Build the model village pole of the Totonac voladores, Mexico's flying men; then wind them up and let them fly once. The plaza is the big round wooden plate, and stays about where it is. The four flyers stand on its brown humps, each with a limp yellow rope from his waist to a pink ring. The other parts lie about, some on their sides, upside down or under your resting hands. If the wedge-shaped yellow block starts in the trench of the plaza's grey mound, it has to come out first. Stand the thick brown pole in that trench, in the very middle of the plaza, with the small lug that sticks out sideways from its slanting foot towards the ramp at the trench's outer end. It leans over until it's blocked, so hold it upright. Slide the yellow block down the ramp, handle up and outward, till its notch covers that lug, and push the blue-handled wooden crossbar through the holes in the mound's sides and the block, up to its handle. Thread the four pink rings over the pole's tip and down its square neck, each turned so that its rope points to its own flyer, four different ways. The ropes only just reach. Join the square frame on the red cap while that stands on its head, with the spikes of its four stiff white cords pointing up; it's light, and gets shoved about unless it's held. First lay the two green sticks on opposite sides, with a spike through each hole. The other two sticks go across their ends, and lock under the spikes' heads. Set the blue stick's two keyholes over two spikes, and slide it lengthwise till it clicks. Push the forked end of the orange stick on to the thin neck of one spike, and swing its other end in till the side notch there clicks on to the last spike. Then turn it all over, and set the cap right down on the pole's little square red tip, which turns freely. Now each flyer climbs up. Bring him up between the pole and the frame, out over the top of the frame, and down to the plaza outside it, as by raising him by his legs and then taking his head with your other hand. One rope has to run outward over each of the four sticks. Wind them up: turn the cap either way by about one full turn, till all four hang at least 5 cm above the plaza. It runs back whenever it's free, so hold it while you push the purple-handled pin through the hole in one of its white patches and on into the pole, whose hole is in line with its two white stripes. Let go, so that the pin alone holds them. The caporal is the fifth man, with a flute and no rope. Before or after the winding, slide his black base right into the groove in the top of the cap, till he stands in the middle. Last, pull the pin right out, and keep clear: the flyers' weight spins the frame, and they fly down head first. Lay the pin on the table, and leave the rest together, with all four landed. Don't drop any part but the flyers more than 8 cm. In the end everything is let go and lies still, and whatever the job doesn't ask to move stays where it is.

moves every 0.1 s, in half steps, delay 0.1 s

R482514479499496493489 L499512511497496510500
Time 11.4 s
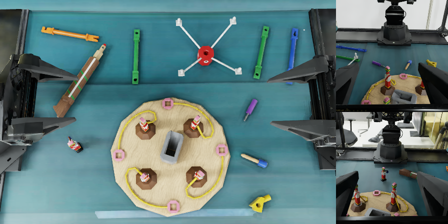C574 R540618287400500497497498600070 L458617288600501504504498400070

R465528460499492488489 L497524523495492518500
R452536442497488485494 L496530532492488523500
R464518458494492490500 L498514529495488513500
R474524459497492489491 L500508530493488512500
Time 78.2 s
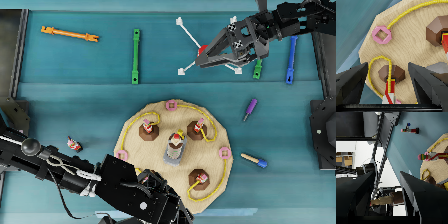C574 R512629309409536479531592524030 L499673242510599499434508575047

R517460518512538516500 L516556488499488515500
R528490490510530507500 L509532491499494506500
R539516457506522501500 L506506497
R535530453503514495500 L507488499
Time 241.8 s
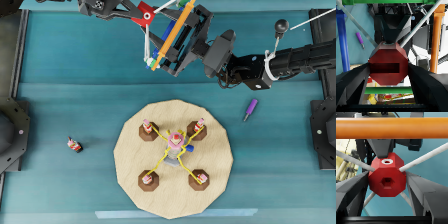C574 R486631337414467539549464579042 L484630338596523482512413452042

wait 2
L502502496
L502500496
hold
L502500496
L502500496
L502500496
R501500498500500500520 L502500496
R500502500500500500520 L502500496
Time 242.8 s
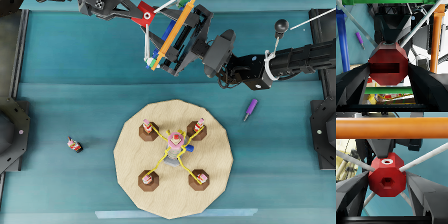C574 R486631337414467539549464579045 L484630338596523482512413452042

R500502500500500500513
hold
hold
L497498505
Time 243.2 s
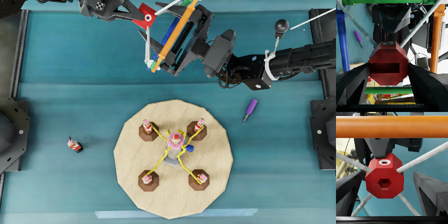C574 R487631337414467539550464579061 L485630338595523481511413453042

L498498504
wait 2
R525512487
R550522475
R554522472
R559514466497500501500
R566514458494502499500
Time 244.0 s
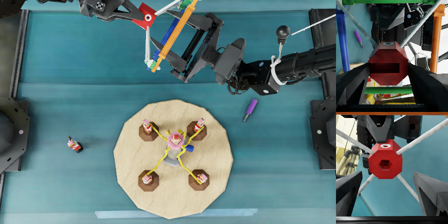C574 R493636335414468540550464579061 L485630338595523481511413453042

R564514457493502501500
R564516453489502499491 L476494503501502510490
R567520452488504498491 L451488506505506521490
R569522449486504497495 L435480506507510524490
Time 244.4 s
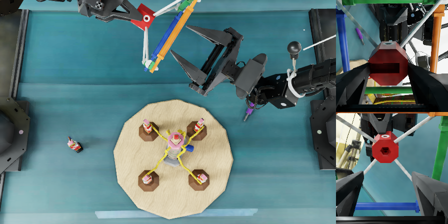C574 R504639328415470543551467579055 L483631338594527480515413454042

R564526444484504496495 L457482495510514524490
R559530441484504496495 L480488482511520522490
R556534439484504496500 L497490471510522519490
R547536434484506496500 L511492463510524519490
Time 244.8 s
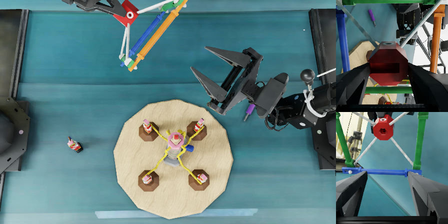C574 R515644319416476548554472580048 L476628338588541474523417449042

R541538433484506496500 L521492457510526519490
R535544430485506494500 L524496456508526518490
R534550430486506492494 L526500457508526518490
R531552430487506491494 L526502460507526520490
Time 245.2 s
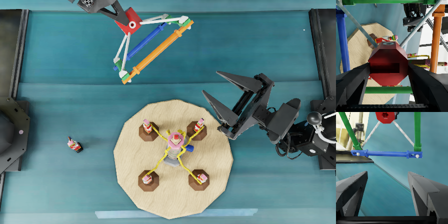C574 R521649307418481554557480580046 L478626332578552465525423442042

R531552430487506491500 L528502461509524521490
R520534454491502495500 L520504472507516513490
R520532454491502495500 L521502470509516512490
R524538452489506494500 L522504468509516516490
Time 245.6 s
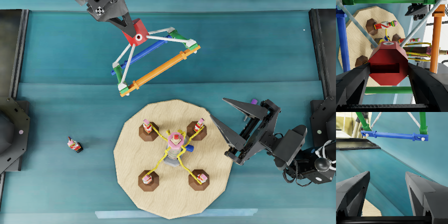C574 R525656296419488557558483580042 L482626326568561458525428435042

R526546430488504493500 L527500462513520518490
R528548424485504494495 L529500454515522519490
R527548428485504494495 L531500455516522520490
R527546428488504493500 L529500459516520520490
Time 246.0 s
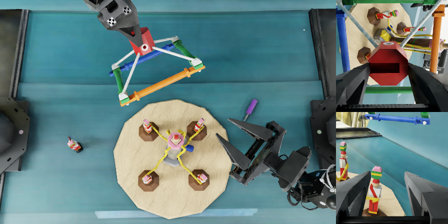C574 R529662285421494561561488578039 L486626320556571456526435428042

R528546431488506493500 L529494454517518518490
R528546431488506493500 L529486450518514517490
R528546431488506493500 L530482444521514516490
R518546430488504493500 L525476445518510512490
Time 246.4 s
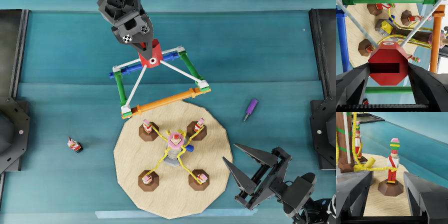C574 R533669273423502564564494577037 L490624313543581459526446420042

R505546428488504493500 L521472448516508509490
R499546431488506493500 L519468451513504505490
R480542437488506493500 L519472451517504502490
R464540440489504492500 L520476447520506502490
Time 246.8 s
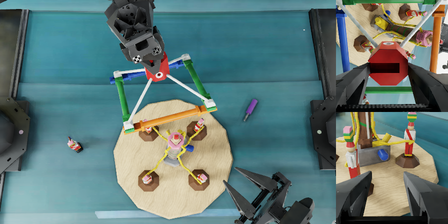C574 R533677260426510567567499574037 L493618304537586465526454415042

R459534450489504494500 L517480448520508502490
R453530481491502495500 L520484442524512502490
R445524509495502497500 L522490434530514503490
R459516517 L520494429533516502490
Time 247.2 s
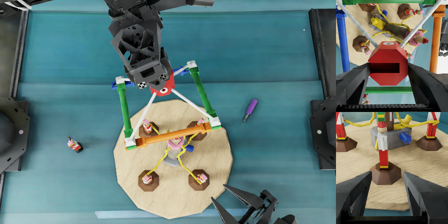C574 R526682252428516567568503573037 L496615295534591474522466409042

R479508509 L518498425535520503490
R495504497 L513498455525512500490
R500502496 L504502463522512501490
L498504470524512502490
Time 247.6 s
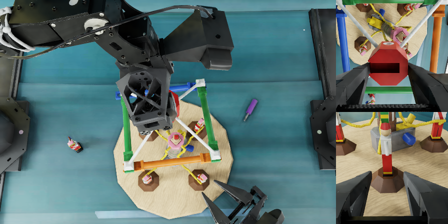C574 R522684255429517568570503572037 L498614283530594486513481403042

L497504471521510500490
L496504466518512501490
L495506472516510500490
L495506477516508500490
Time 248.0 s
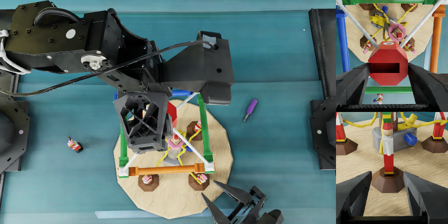C574 R522684254428517568569503572037 L497615278528596494506492401042

L493508480513506500490
L493506487511504501490
L494508490509504500490
L495512493507502499490
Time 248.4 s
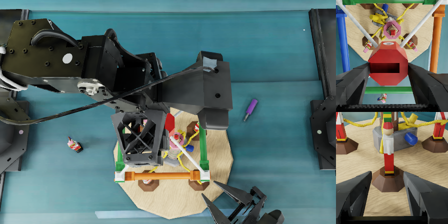C574 R522684254428517567569502573037 L496616275527596498503498400042

L496516491507504499490
L496512491508504498490
L495506493506502497490
L496500495
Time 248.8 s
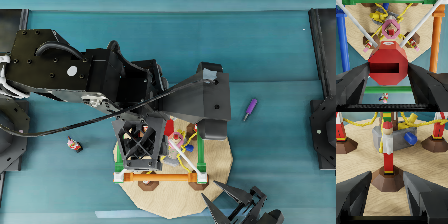C574 R522684254428517567569502573037 L496619274525597500501500400042

L495496497
L496494498
L496494498
L496494498
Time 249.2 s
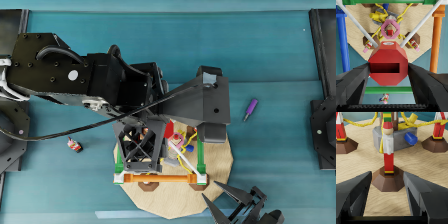C574 R522684254428517567569502573037 L495619274525597501501501400042

L496494498
hold
hold
hold
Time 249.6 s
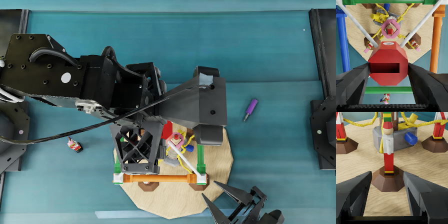C574 R522684254428517567569502573037 L495618274527596502501502400042

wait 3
L515502501499502502490
L530502500
L529502502
L531506501
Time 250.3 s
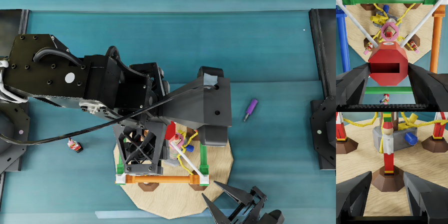C574 R522684254428517567569502573037 L497618273527596502501501400042

L533506502499502502490
L533506502
L523506503
L515510506
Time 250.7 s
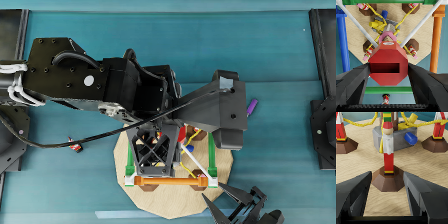C574 R522684254428517567569502573037 L501618272526596501500501400042

L511518506
L510520507
L508524507
L505526507
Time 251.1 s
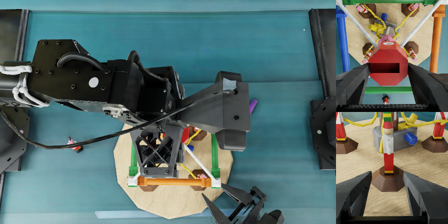C574 R522684254428517567569502573037 L502619272527596501500501400042

L505522507
L503516506
L503510506
L503508506
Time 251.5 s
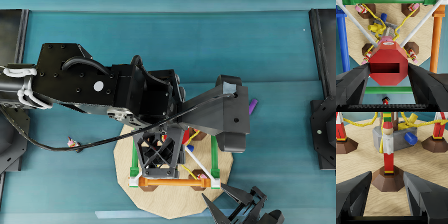C574 R522684254428517567569502573037 L502621272527596501500501400042

L502508508
L502508508
L502508508
L502506505
L503504504
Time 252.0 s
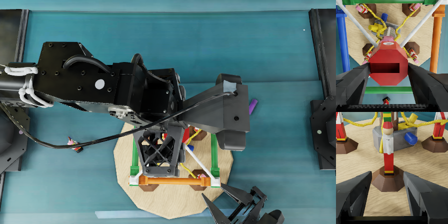C574 R522684254428517567569502573037 L502621273527596501500501400042

L502504501
L502504501
hold
hold
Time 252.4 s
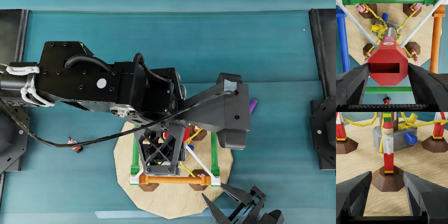C574 R522684254428517567569502573037 L502622273526597501500501400042

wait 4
L502506501498502499490
L502512501
L501512503
L499510502
L500512500
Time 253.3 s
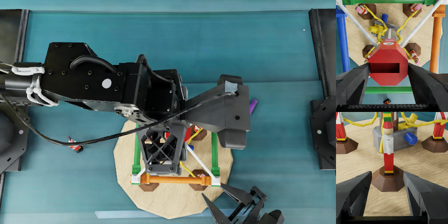C574 R522684254428517567569502573037 L503624274526597500499500400042

L498510499
L498508499
L497508501
L496506500
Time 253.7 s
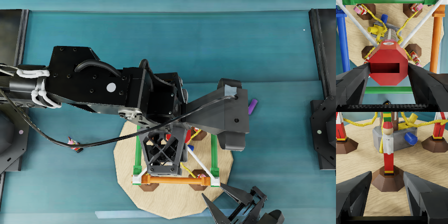C574 R522684254428517567569502573037 L503627274526597500499500400042

L496506500
L496504500
L497500501
L496498500
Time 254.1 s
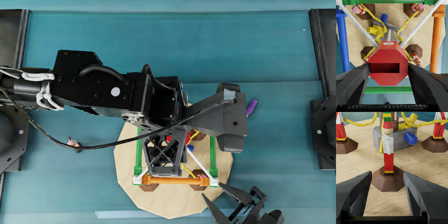C574 R522684254428517567569502573037 L503630273525597500499500400042

L496504500
L496504500
L500500500
hold
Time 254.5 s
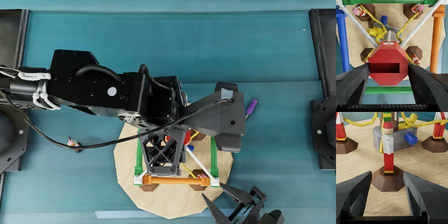C574 R522684254428517567569502573037 L503630274527596500499500400042

hold
hold
hold
hold
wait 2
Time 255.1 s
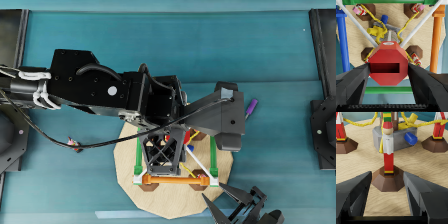C574 R522684254428517567569502573037 L503630274526596500499500400042

R486500513501502498500 L501502498500514500490
R477502526 L501500498500528500490
R471504532 L500500500498536499490
R471506532 L500502500498536499490
R479504523 L500502500500536500490
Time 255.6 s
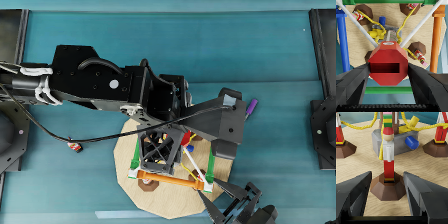C574 R519684257429517568569501572037 L503630273526596495481500402042

R485506515 L500502500500536500490
R491506509 L499500497500536500490
R493506508 L500502500500536500490
R496504507 L500502500500536500490
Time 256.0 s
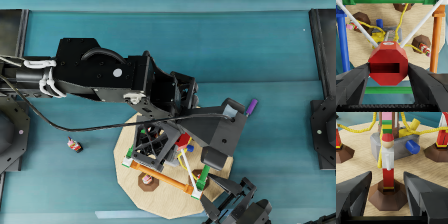C574 R517684259429517568569501572037 L503630273525596490458501409042

R497504505 L501502498497536501490
R497504505501502498468 L500502500497536501490
R497504505501502498468 L500502500499536502490
R498504504500502500482 L500502500500522500490
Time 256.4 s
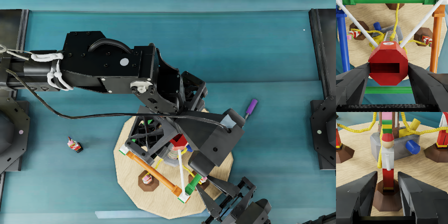C574 R517684260429517568569501572018 L503630273521596484437501422042

R497502501500500500495 L498502499499508502490
R499484502500500500495 L499502497499502502521
R499466502500500500494 L499502497499500502521
R499448502 L499500497498500499514
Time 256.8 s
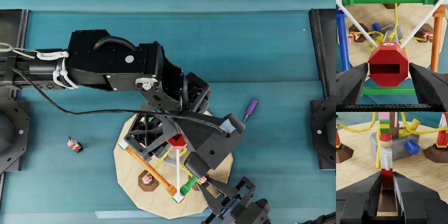C574 R517684260429517568569500572012 L503631273519597483432500427054

R499434502500502504490 L498494499
R488430518510502515490 L491462504
R477430531522502523490 L484428512
R464438546530502528490 L496426503504500497485
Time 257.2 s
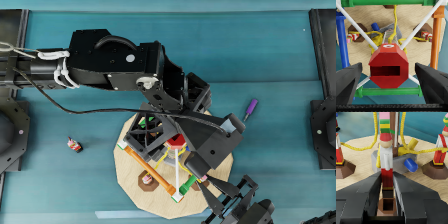C574 R515676261428512569569499572012 L502629273518597482432499427062

R455450553535502528490 L512446491506500497485
R465450540525500521490 L528472470512502499476
R476440523515500515490 L537486452515502501483
R489436503506498510490 L537508445518504501484
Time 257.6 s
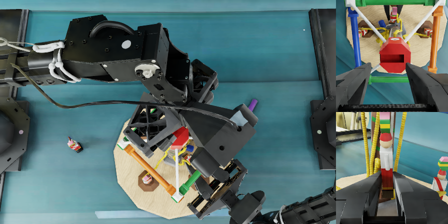C574 R508667271429490570571495570012 L505620273519597487432503427036

R496438495501498507490 L531524451516504500492
R500444496497498505490 L526528464513502500500
R502454496 L521524473511500501500
R502468496 L514520483508500502500
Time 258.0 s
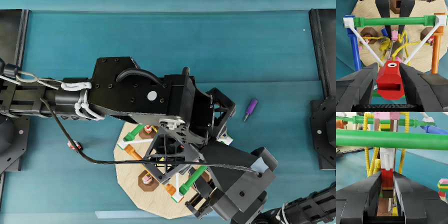C574 R507660271429487570571495571012 L510625266518598495431509429025

R502478496 L508518486
R502482496 L504514488504500502500
R501484498 L503516490
R502488496 L501518489502500505500
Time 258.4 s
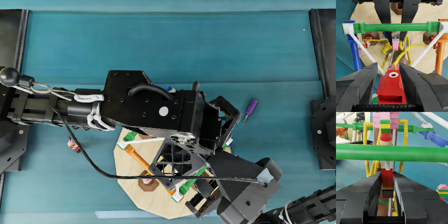C574 R507657271429487570571496571012 L512628265516599498431510429025

R502494496 L500516487
R502496496 L500516487503500504500
L500506487
L499504488
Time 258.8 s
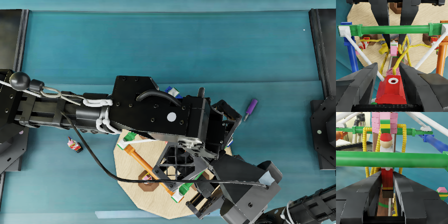C574 R507656271429487570570496571012 L512631265514599499430509429025

L499498490
L499496490
L499496490
L498496492
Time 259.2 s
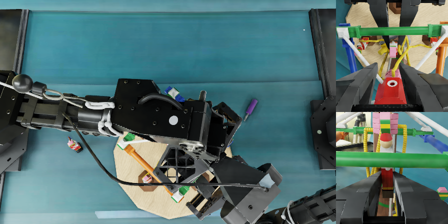C574 R507656271429487569570497571012 L512632265513599499430509429025

L499496493
L498496495
L501496498
L501496498
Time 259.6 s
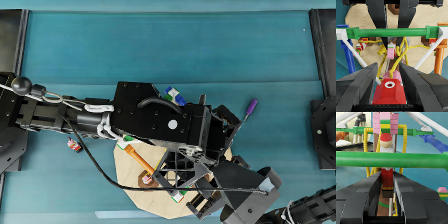C574 R507656271429487569570497571012 L512632264513599499430509429025

L500496500
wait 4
L499514502500502504500
L496526503499502506500
L495534504500502509500
L495532504500502509500
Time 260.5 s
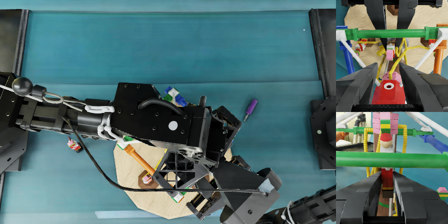C574 R507656271429487569570497571012 L512633263513599499430508429025

L497530505501502507500
L498534504499502506500
L500534504
L500528504
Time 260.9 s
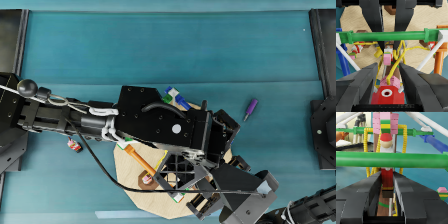C574 R507656271429487569570496571012 L512636263511599499429507430025

L501524507
L499522506
L499518506
L499514506
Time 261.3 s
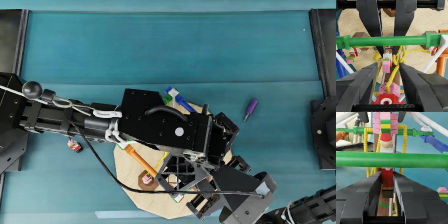C574 R507656271429487569570496571012 L512639263510599499429506430025

L499510506
L498508508
L496508507501500503481
L496508507501500503481
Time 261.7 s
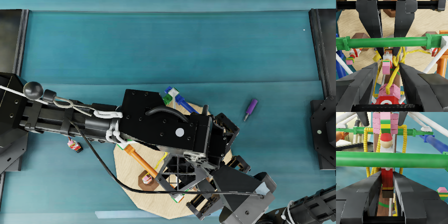C574 R507656271429487569570496571012 L512640263510599499429506430020

L498508508501500503492
L495506504
L495506504
L496506503
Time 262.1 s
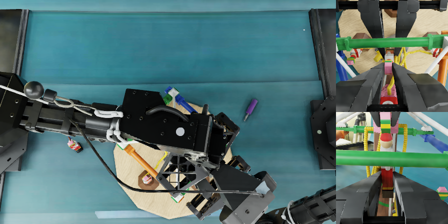C574 R507656271429487569570496571012 L513640263511599499429507430008

L496504503
L496504503
L496504503
L496504503
L496504503
L496504503
L496504503
L496504503
L496504503
L496504503
R500500500502500501514 L496504503
R500500500502500501514 L496504503
R498502499500500500510 L498504504
R498508499
R498506499
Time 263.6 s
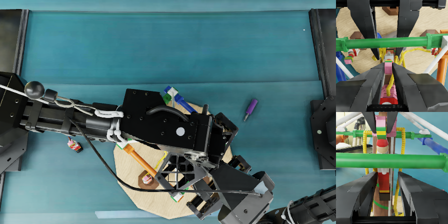C574 R508655271429486569570497571024 L512640263509600499429506430008

R498506499
R498506499
hold
hold
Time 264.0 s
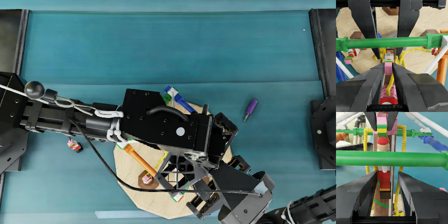C574 R507656271429487569570497571024 L512640263509600499429506430008

R518506480 L498484499498486492500
R537510461 L494466494497474485500
R552518442 L490450493496468478500
R559524437 L489438487497472476500
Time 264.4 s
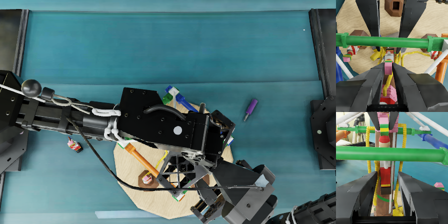C574 R511656267430487570571497571024 L512640264512599499437507423008

R554524447 L490446485497478480500
R536516488502486496505 L488446480495476479500
R521510525501472494505 L486442479495470475500
R512504557500462491500 L485434481496468473500
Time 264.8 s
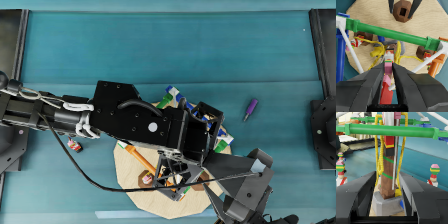C574 R519660259425488565566496575027 L511633264524597501454512412008

R509500568500458491500 L486432479496468473500
R507500572501458489500 L486436479495468475500
R509502571501458489500 L485440481495468475500
R510502569501456489500 L487446482496476478500
